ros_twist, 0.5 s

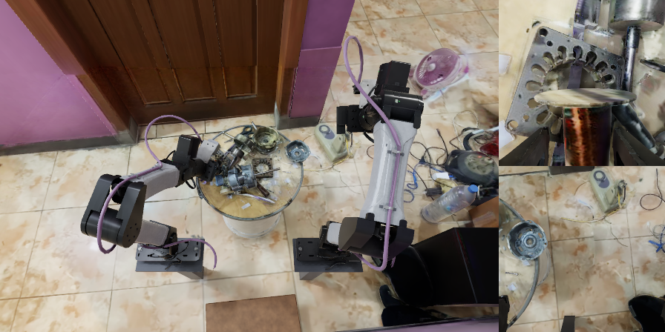R 278 -301 320, 49 -3 -87, -1 -100 3, 90. L 283 126 57, 45 -37 -81, -48 -87 12, 38. Camera -181 -27 968, 45 2 -89, 0 -100 -2

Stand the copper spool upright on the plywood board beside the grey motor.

right_twist: {linear: {x: 0.000, y: 0.000, z: 0.000}, angular: {x: 0.00, y: 0.00, z: 0.00}}
right_gripper: {position: 0.090}
left_twist: {linear: {x: 0.004, y: -0.003, z: -0.009}, angular: {x: 0.01, y: -0.02, z: 0.01}}
left_gripper: {position: 0.037}
